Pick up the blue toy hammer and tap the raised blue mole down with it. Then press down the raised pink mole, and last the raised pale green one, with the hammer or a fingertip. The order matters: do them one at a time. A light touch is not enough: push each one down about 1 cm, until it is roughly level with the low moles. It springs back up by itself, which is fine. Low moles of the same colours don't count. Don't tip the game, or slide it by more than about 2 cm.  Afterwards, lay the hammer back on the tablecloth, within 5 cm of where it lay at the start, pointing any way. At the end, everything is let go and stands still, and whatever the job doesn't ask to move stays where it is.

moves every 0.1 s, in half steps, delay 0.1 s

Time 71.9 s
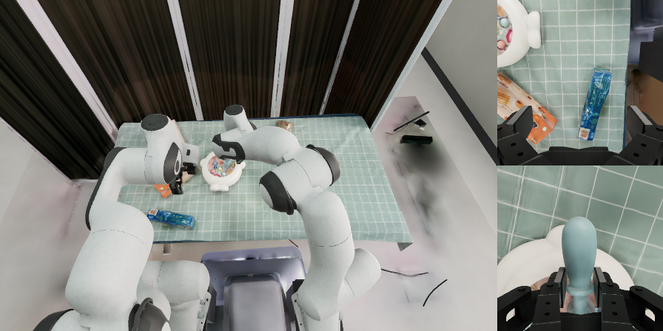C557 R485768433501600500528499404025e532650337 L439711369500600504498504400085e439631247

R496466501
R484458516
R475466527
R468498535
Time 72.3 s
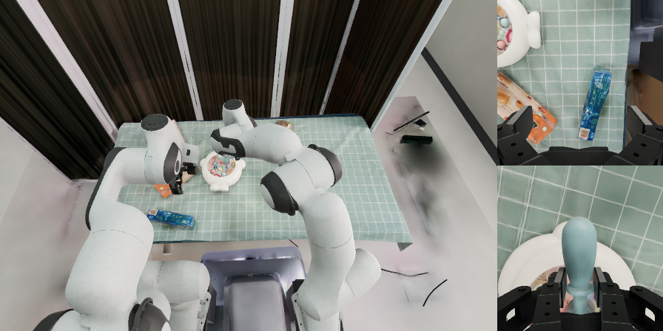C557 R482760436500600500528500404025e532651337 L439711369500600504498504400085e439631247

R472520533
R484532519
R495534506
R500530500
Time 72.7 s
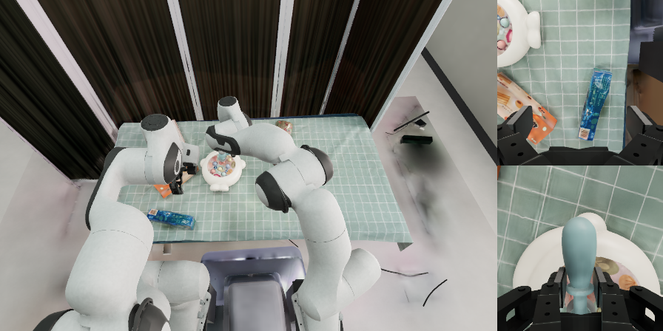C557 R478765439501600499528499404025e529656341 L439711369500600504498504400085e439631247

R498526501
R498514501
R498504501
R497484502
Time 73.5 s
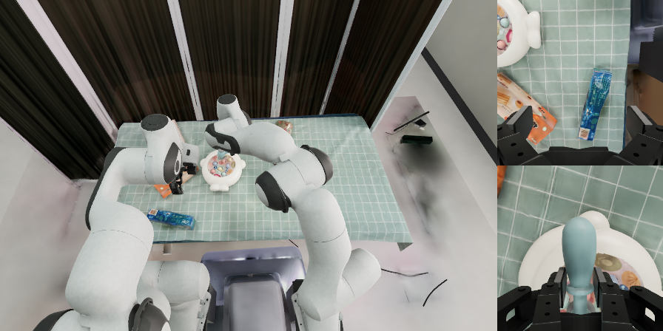C557 R476760443500600500528500404025e529658342 L439711369500600504498504400085e439631247

R476518539
R488532521
R496532508
R502530499
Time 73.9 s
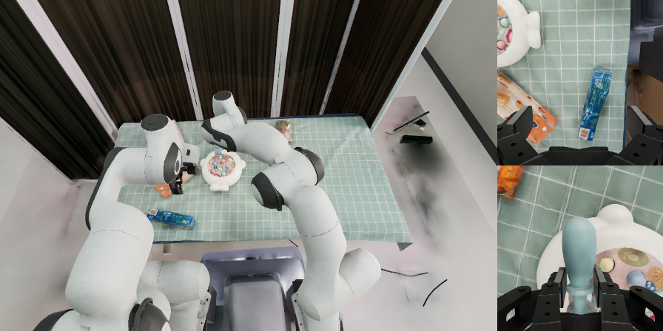C557 R473766448501600499528499404025e527666346 L439711369500600504498504400085e439631247

R498526501
R500516500
R498506501
R500478500
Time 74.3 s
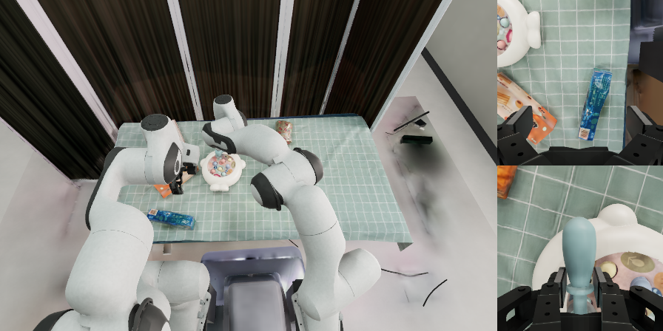C557 R473769448501600500528499404025e527666347 L439711369500600504498504400085e439631247

R500456500
R502430499
R502422499
R502458499
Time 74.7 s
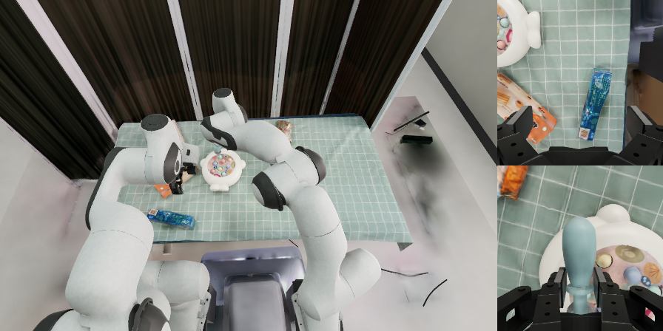C557 R473758448500600500528500404025e527663345 L439711369500600504498504400085e439631247

R502492499
R500514500
R500506503
hold
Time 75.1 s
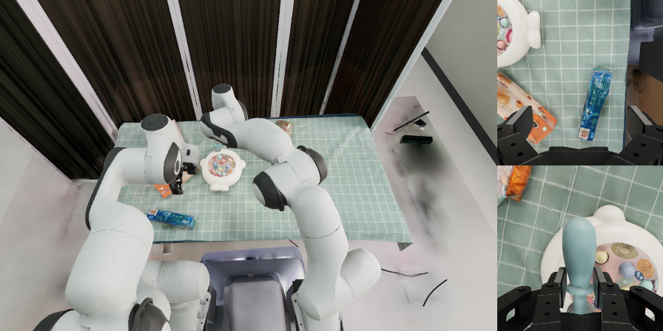C557 R473755448501600500528499404025e528662345 L439711369500600504498504400085e439631247

hold
hold
hold
hold
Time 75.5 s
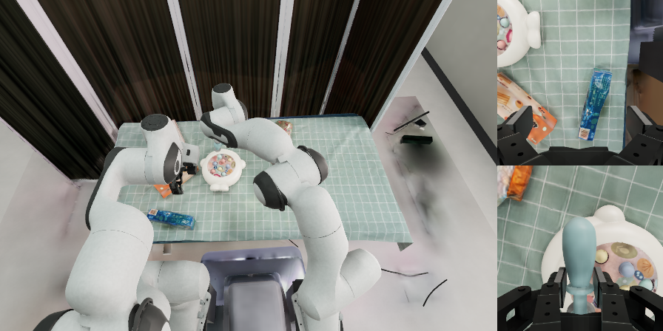C557 R473755448501600500528499404025e529660343 L439711369500600504498504400085e439631247

hold
R520502480
R541500458498500501490
R540498459
R537496462499500506490
R537502456
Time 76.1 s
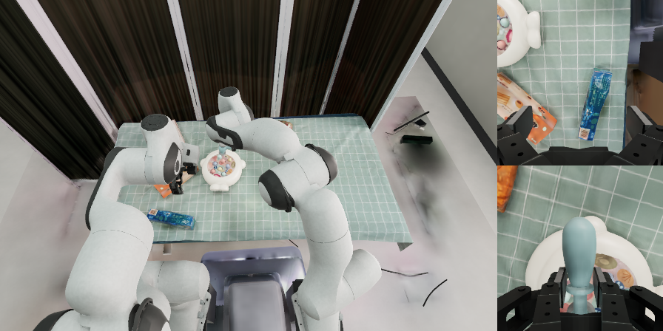C557 R480754441500600499528499404025e533652339 L439711369500600504498504400085e439631247

R554504445
R535496463
R529496465500500503490
R539502458
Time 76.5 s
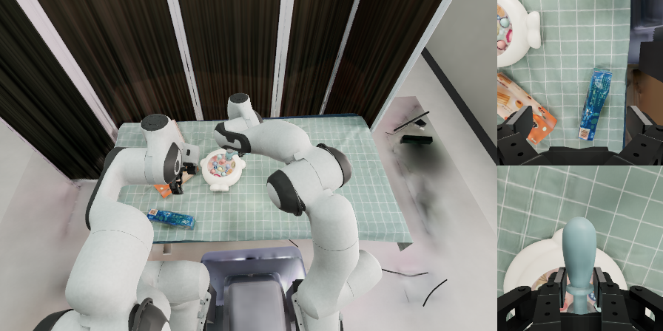C557 R488755433499600499528499404025e537644333 L439711369500600504498504400085e439631247

R557500445499500506490
R538496463
R532498465
R536502457
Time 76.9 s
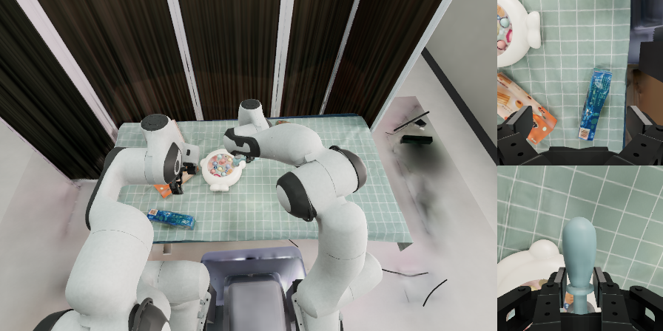C557 R497755424497600498528499404025e543637326 L439711369500600504498504400085e439631247

R553500443500500503490
R539496462
R534498466498500504490
R538502461
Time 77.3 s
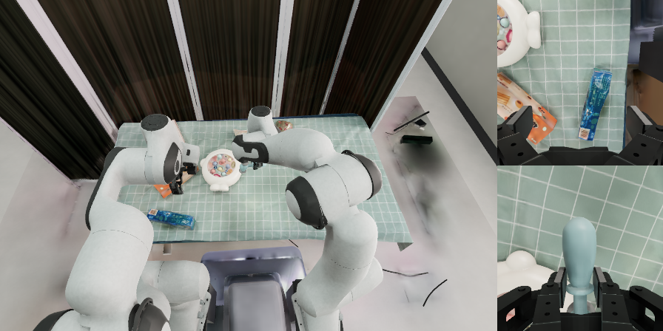C557 R505755415495600497528499404025e548632320 L439711369500600504498504400085e439631247

R553500447499500506490
R538496463
R533500464
R539502458
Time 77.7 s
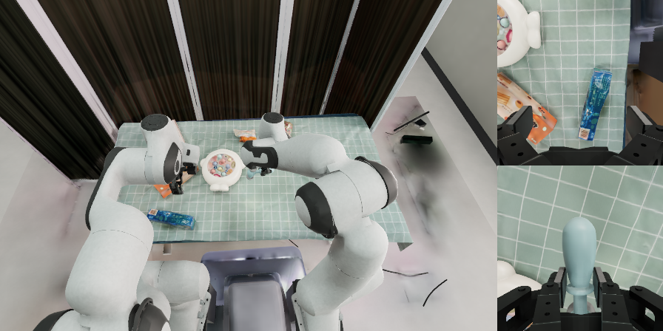C557 R513755407493600497528499404025e552628313 L439711369500600504498504400085e439631247

R555500446500500503490
R538496463
R531508468
R534522461500500503490
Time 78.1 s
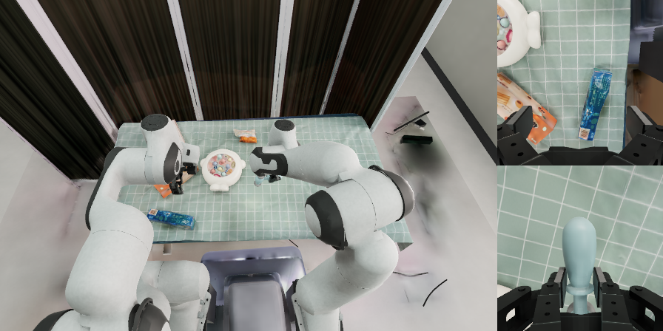C557 R522755399493600496528499404025e556626306 L439711369500600504498504400085e439631247

R551528447499500506490
R536512467
R517528483
R511552487
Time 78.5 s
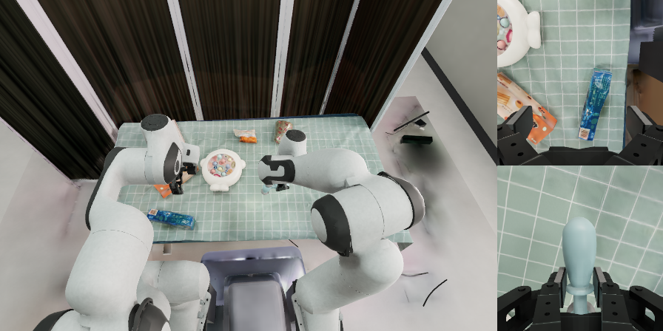C557 R529760391490599496528499404025e557625305 L439711369500600504498504400085e439631247

R518574480500502503490
R514546488
R503532498
R498532501
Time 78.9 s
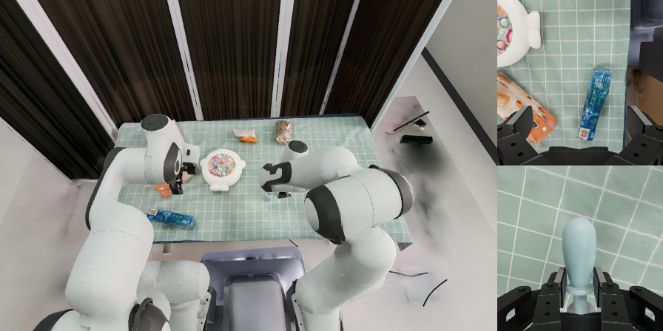C557 R532771389490599496528499404025e555627311 L439711369500600504498504400085e439631247

R500544500
R501538502
R500522503
R501516502
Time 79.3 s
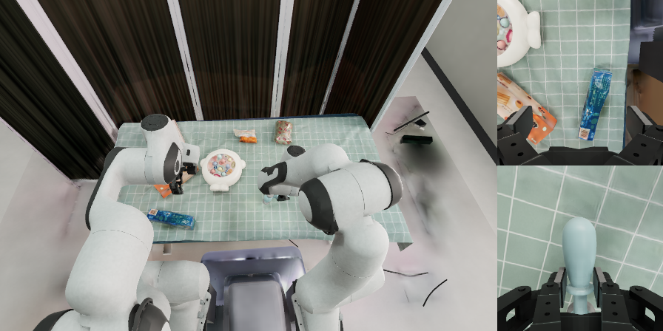C557 R532778388490599496528499404025e553629316 L439711369500600504498504400085e439631247

R501516502
R501516502
R500516500
R501516502
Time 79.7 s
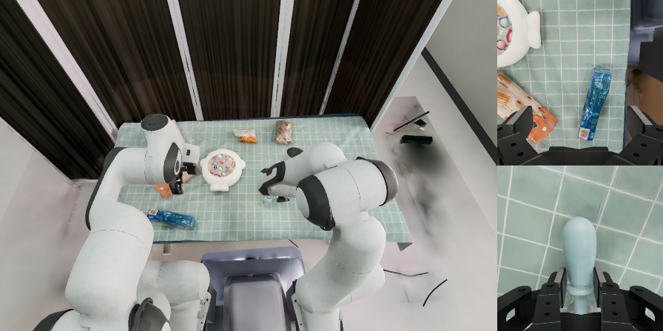C557 R532781388490599496528499404025e552631319 L439711369500600504498504400085e439631247

R501514502
R501506502
hold
hold
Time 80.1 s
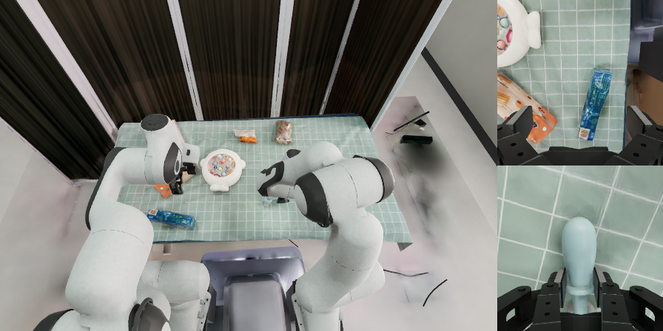C557 R532783389489599496528499404025e551632321 L439711369500600504498504400085e439631247

hold
hold
R500498500498500501525
R500498500498500501525
R500472500500500500529
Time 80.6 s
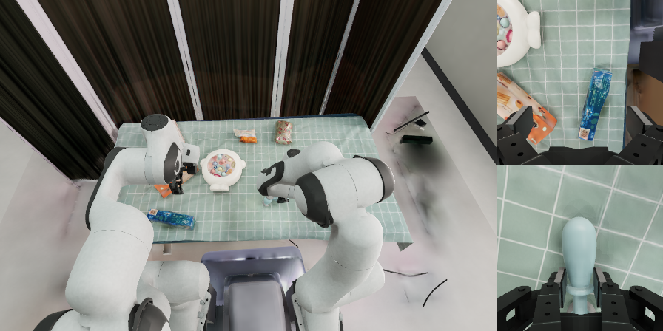C557 R532783389489599495528499404028e552631320 L439711369500600504498504400085e439631247

R500448500500500500522
R500416497500500500529
R502404496499500498521
R502402496499500498531
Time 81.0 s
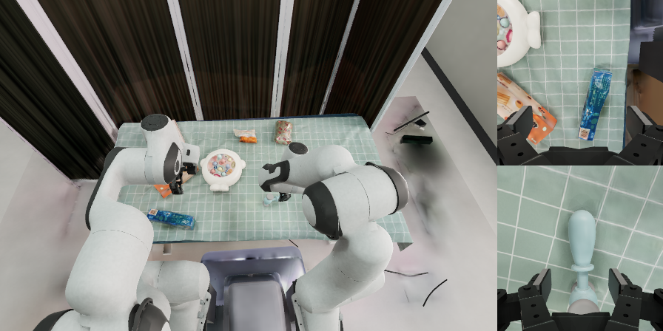C557 R532768389488599496528500404059e556627309 L439711369500600504498504400085e439631247

R502404496499500498526
R502446499499500498517
R503488498499500498508
R503514500
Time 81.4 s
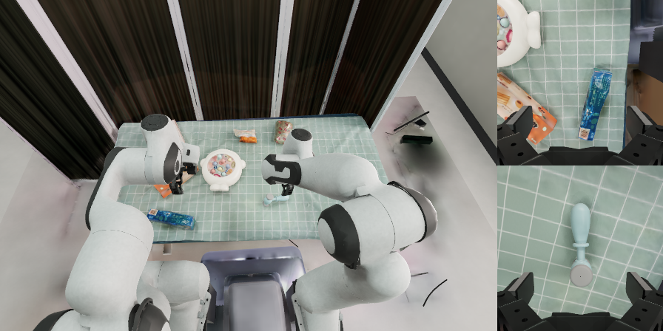C557 R532755388489599496528499404085e560623297 L439711369500600504498504400085e439631247

R501508502
hold
hold
hold
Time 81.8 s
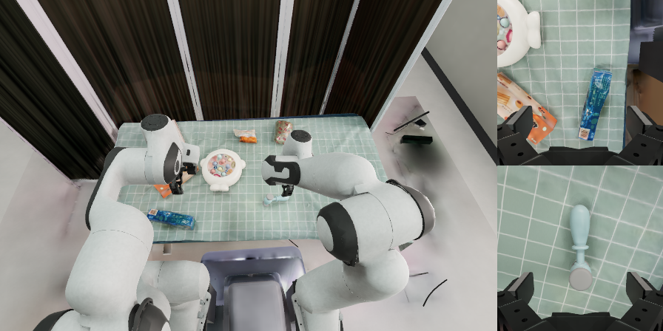C557 R532756389489599496528499404085e560623298 L439711369500600504498504400085e439631247

hold
hold
hold
hold
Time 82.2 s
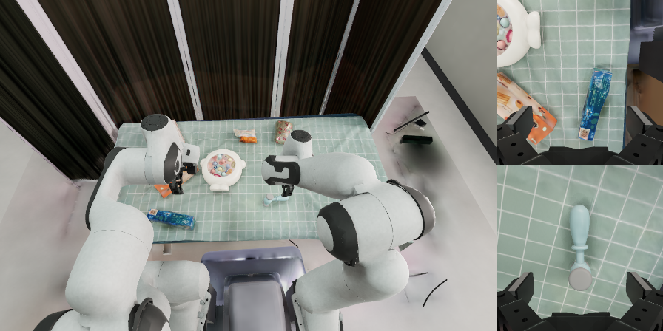C557 R532756389489599496528499404085e560623298 L439711369500600504498504400085e439631247

hold
hold
hold
hold
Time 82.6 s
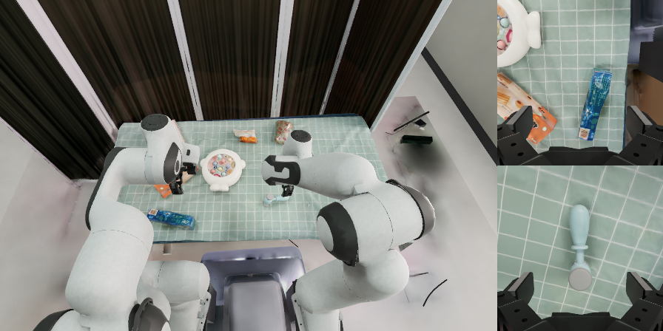C557 R532756389489599496528499404085e560623298 L439711369500600504498504400085e439631247

hold
hold
hold
hold
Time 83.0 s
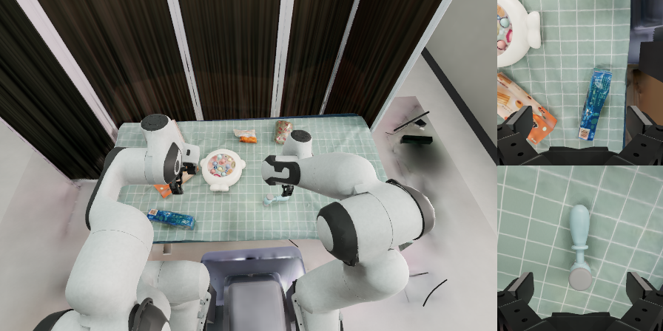C557 R532756389489599496528499404085e560623298 L439711369500600504498504400085e439631247

done
